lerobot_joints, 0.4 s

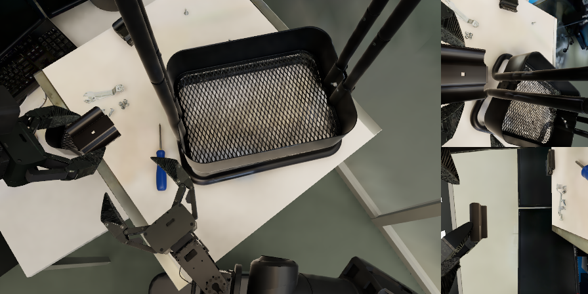R joints -25 -21 61 -141 144 -35 41, 369 170 201, 74 67 0, -67 74 1, 95. L joints -38 83 -9 -128 91 68 -12, 428 226 198, 48 -53 -70, -75 -66 -1, 74. Camera 226 -4 806, 29 1 -96, 2 -100 0
{"right_j1.pos": -24.9, "right_j2.pos": -21.5, "right_j3.pos": 61.4, "right_j4.pos": -140.8, "right_j5.pos": 144.3, "right_j6.pos": -35.2, "right_j7.pos": 40.9, "right_grip.pos": 100, "left_j1.pos": -38.4, "left_j2.pos": 82.7, "left_j3.pos": -9.0, "left_j4.pos": -128.4, "left_j5.pos": 90.9, "left_j6.pos": 67.7, "left_j7.pos": -12.4, "left_grip.pos": 78}

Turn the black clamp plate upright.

{"right_j1.pos": -29.3, "right_j2.pos": -15.7, "right_j3.pos": 61.1, "right_j4.pos": -133.2, "right_j5.pos": 142.8, "right_j6.pos": -34.9, "right_j7.pos": 40.0, "right_grip.pos": 100, "left_j1.pos": -38.4, "left_j2.pos": 82.7, "left_j3.pos": -9.0, "left_j4.pos": -128.4, "left_j5.pos": 90.9, "left_j6.pos": 67.7, "left_j7.pos": -12.4, "left_grip.pos": 35}
